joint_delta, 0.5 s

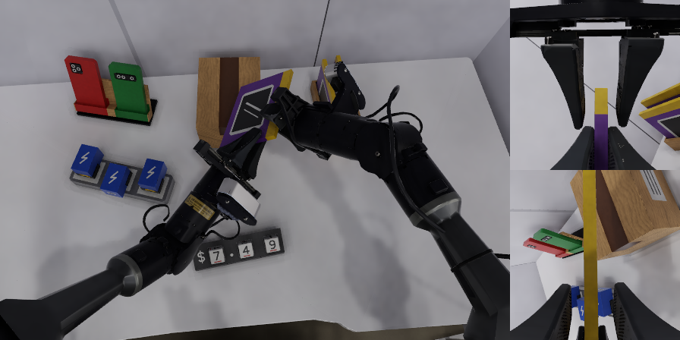R joints 17 91 -81 31 38 39, 414 -90 233, 55 55 -63, -36 -53 -77, 28. L joints -46 106 -57 -5 -53 56, 384 -58 224, 74 -65 13, -33 -53 -78, 8. Camera 100 -34 799, 37 -3 -93, -7 -100 0

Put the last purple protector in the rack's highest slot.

R501498505504487493472 L501500500501500499492
